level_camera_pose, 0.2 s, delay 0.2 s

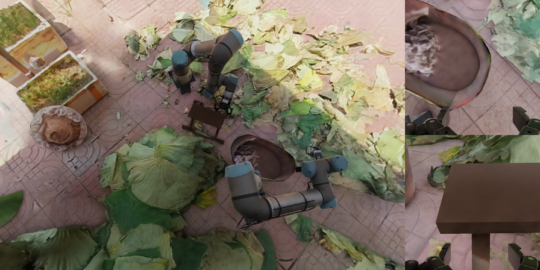R 143 1597 690, -27 70 -66, -92 1 39, 78. L 601 1317 224, -11 99 7, 99 11 7, 87. Camera 1712, 0 95 32, 100 0 0
R536899423473570434408501539078 L650829306489599507599511507087

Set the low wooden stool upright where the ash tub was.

R535901422473570434408501538078 L650829306489599507599511507088
